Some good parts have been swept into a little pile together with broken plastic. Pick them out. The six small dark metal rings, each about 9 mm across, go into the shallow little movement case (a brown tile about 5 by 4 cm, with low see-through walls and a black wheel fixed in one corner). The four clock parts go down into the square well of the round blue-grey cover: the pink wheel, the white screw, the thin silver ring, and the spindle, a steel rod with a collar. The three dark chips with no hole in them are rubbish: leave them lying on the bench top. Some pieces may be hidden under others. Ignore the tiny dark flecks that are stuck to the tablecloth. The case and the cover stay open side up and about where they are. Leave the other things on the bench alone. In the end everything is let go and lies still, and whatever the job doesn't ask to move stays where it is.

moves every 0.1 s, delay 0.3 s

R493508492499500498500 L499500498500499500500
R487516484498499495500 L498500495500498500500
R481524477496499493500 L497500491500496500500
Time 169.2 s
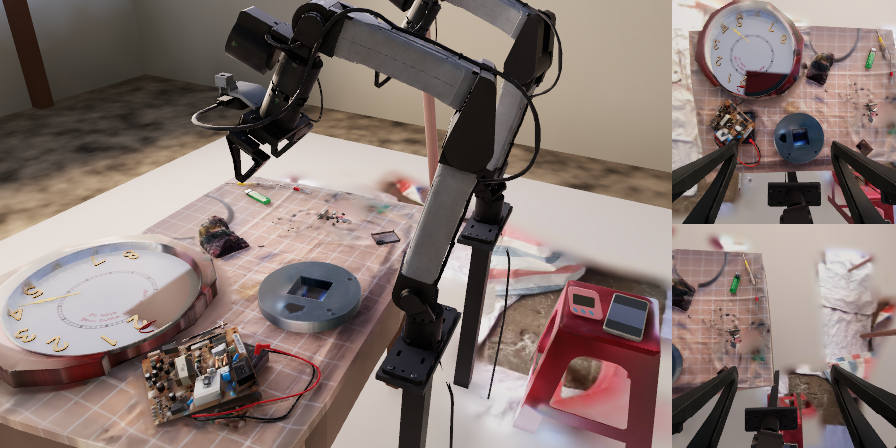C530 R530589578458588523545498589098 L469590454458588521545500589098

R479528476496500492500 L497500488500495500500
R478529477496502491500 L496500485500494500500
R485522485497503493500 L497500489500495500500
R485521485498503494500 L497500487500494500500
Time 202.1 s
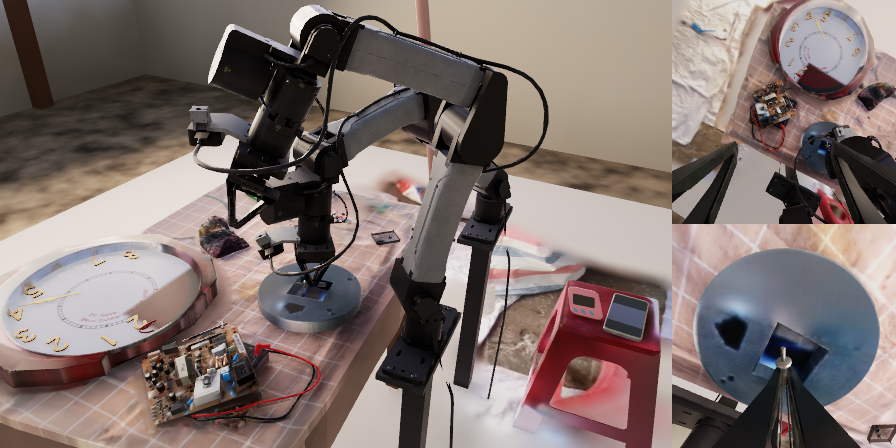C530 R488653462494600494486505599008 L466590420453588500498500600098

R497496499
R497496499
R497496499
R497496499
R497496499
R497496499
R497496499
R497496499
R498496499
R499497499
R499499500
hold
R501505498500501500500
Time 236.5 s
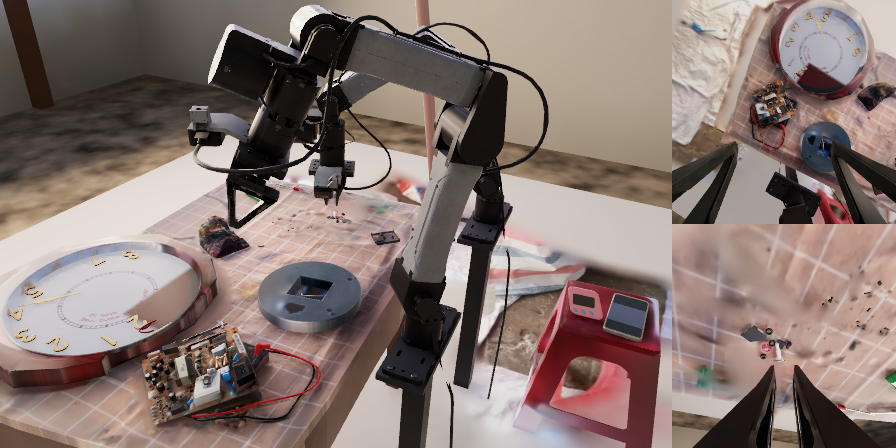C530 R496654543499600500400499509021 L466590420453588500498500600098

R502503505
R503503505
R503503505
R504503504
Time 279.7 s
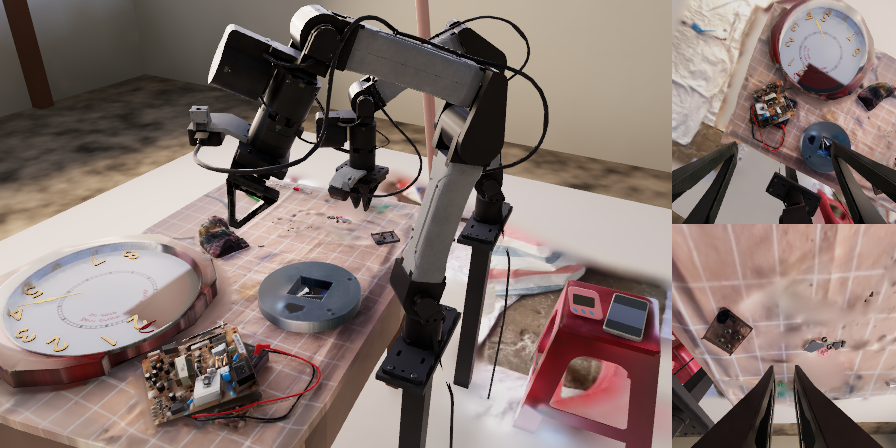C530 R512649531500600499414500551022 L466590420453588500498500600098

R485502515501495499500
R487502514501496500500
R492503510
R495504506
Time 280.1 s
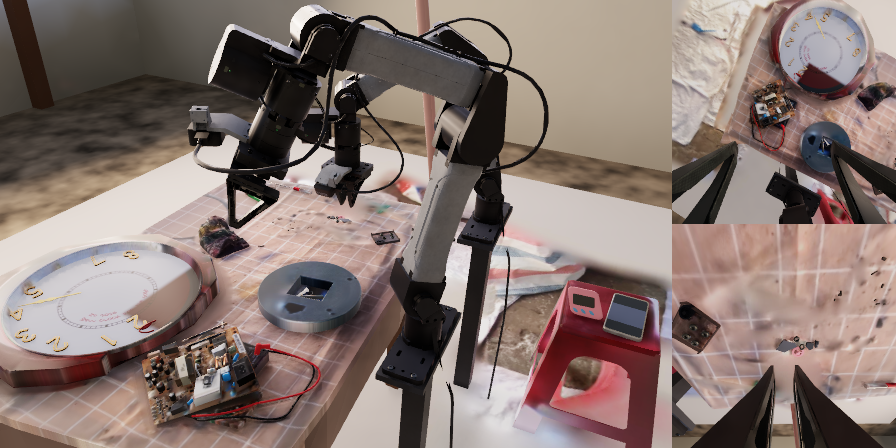C530 R505650536500600499412500548022 L466590420453588500498500600098

R495506505
R496508505
R499510505
R500511505
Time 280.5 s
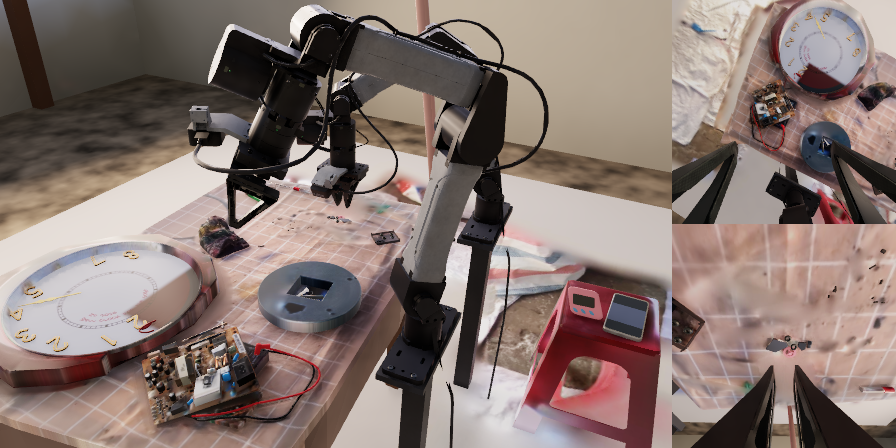C530 R503652539500600499411501546022 L466590420453588500498500600098

R500510505
R499507505
R499504504
R499502504
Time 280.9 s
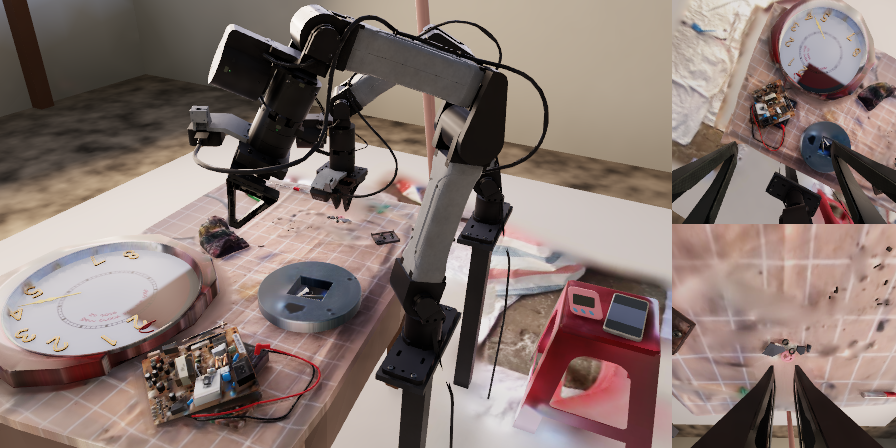C530 R502654539500600499411500546022 L466590420453588500498500600098

R500502504
R501502504
R501502504
R501502504
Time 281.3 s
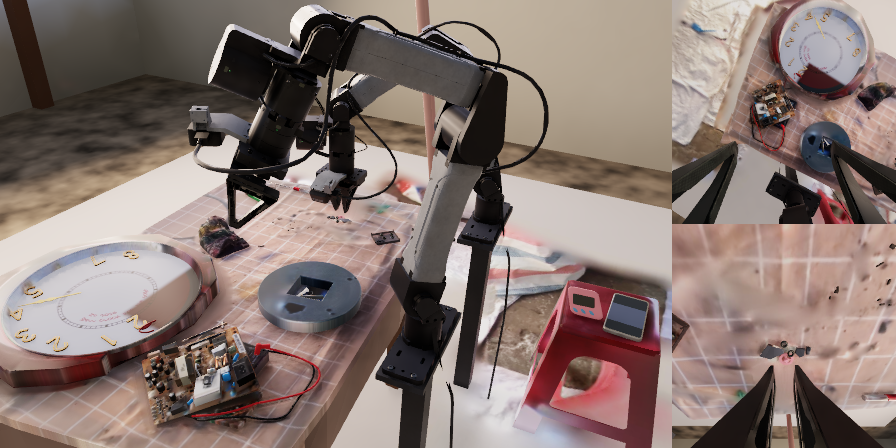C530 R502655539499600499411500546022 L466590420453588500498500600098

R501502504
R501502504
R501502504
R501502503
R501501502
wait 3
R499504502
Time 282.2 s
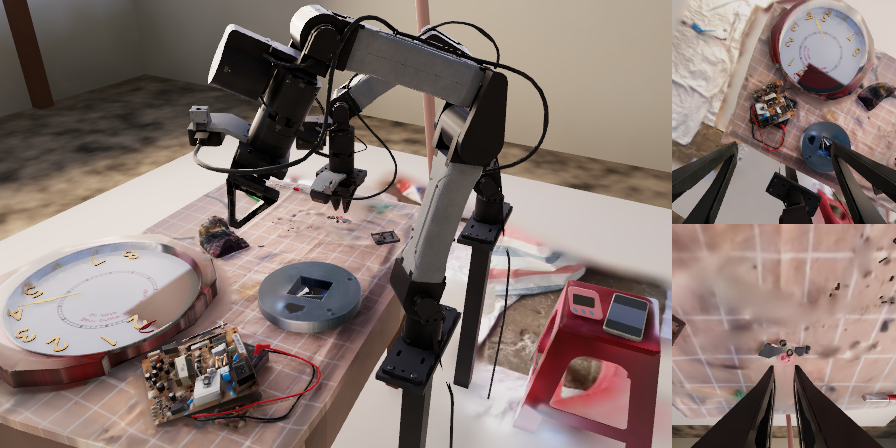C530 R502656540500600500411500545022 L466590420453588500498500600098

R498508503
R497510503500500501500
R497509502
R498507501
R498506500
R500508500500500500500
R500506500
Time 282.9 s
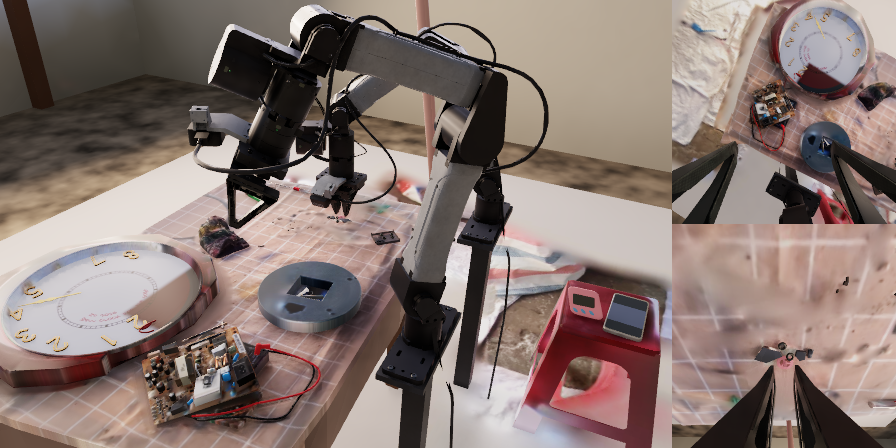C530 R502659541500600500411500546022 L466590420453588500498500600098

R499504500
R499502500
R500502499
hold
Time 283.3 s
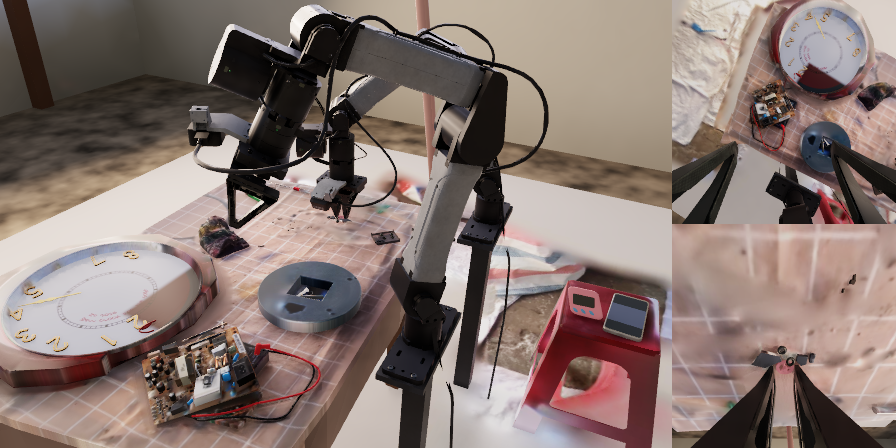C530 R502660541500600500411500545022 L466590420453588500498500600098

hold
R500501499500500500495
R500501500500500500495
R500501500500500500495
R499501500500500500495
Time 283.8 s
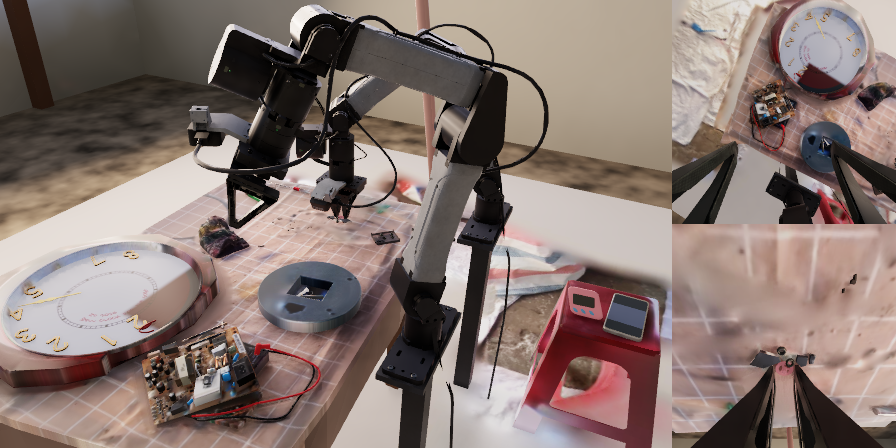C530 R502661541500600500411500545021 L466590420453588500498500600098

R499501500500500500495
R499501500500500500495
R499501500500500500508
hold
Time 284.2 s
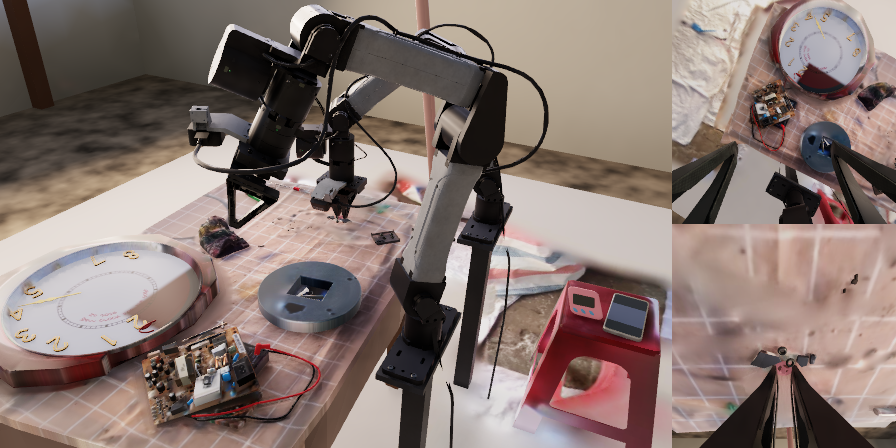C530 R502661541500600500411500545016 L466590420453588500498500600098

hold
hold
hold
hold
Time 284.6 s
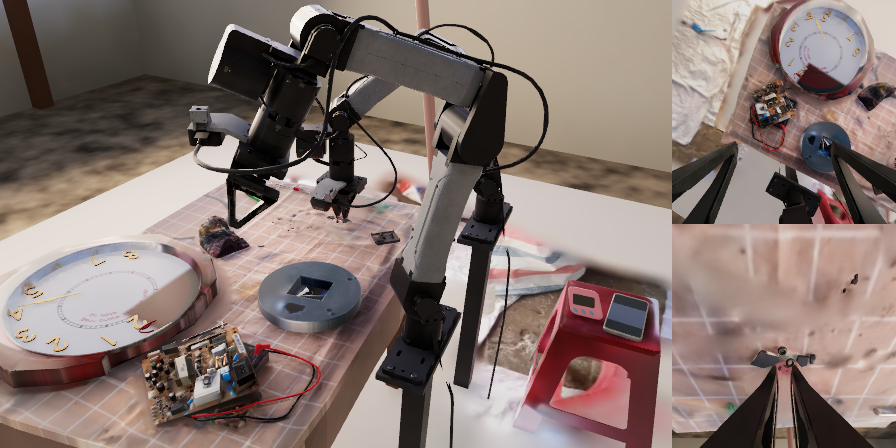C530 R502661541500600500411500545016 L466590420453588500498500600098

R501500506
R503499513
R504492515
R505486516
R505472508
R503458502
R499451489500498501500
R498451478500497503500
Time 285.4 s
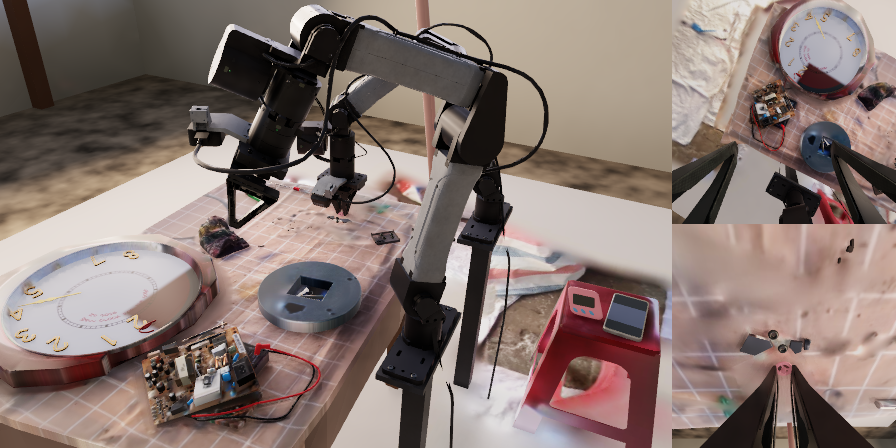C530 R503661545501600500412501547016 L466590420453588500498500600098

R500463465499497502500
R501475455499497501500
R499481452498499502500
R499484467
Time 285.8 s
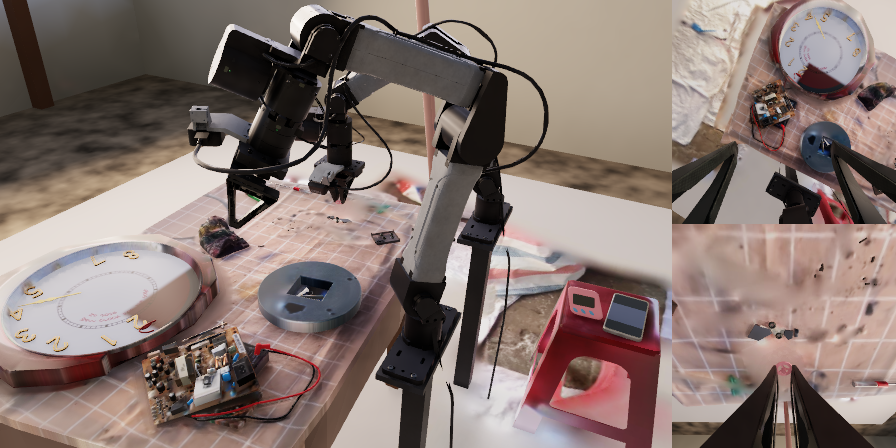C530 R501651543500600500410500544016 L466590420453588500498500600098

R497485467498502503500
R495485463498501503500
R493485456498500503500
R495488462498500502500
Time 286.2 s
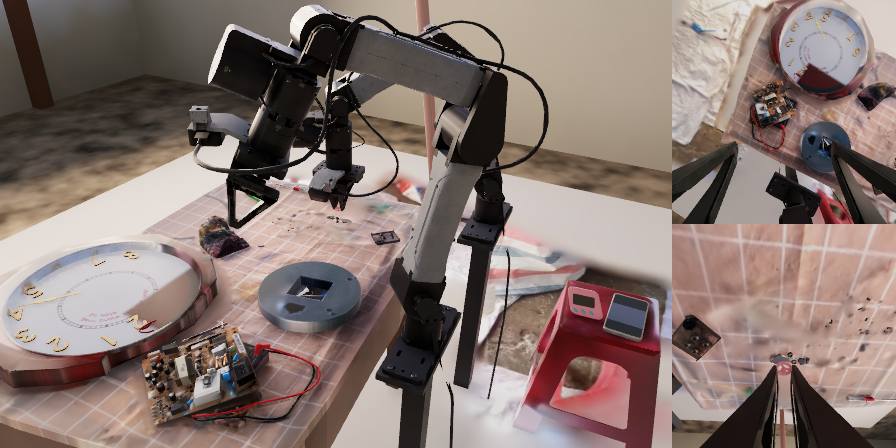C530 R500649530500600500408500539016 L466590420453588500498500600098

R497491463498501501500
R497492462498501501500
R494491456497501502500
R496491463497500502500
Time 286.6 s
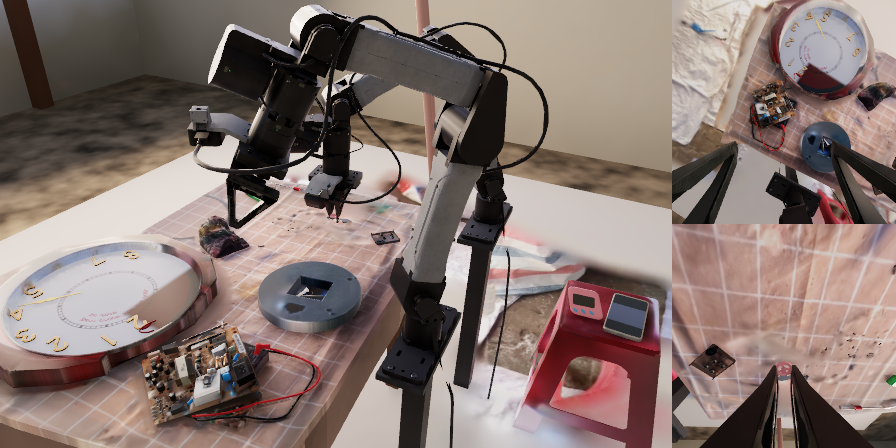C530 R498648518497600499407497537016 L466590420453588500498500600098

R496491463
R495490461497501501500
R493490455497500502500
R498490462
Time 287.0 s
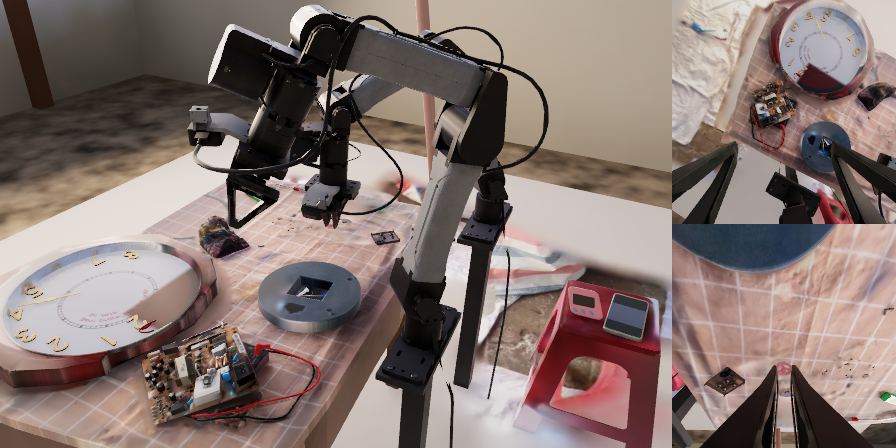C530 R496648507496600498406497534016 L466590420453588500498500600098

R500491462498500501500
R498490462498500500500
R495490456498500501500
R497491465
